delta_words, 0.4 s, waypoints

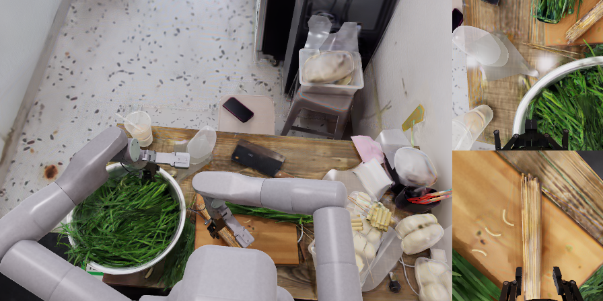R 0 1200 324, 13 98 -18, -76 -2 -65, 43. L -211 1067 487, 19 95 24, -4 25 -97, 0. Camera 1277, 1 89 46, 100 -1 0

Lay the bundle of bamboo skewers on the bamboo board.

R left 3 up 52 away 10 tipaway 1 open 1 L right 0 tipaway 0
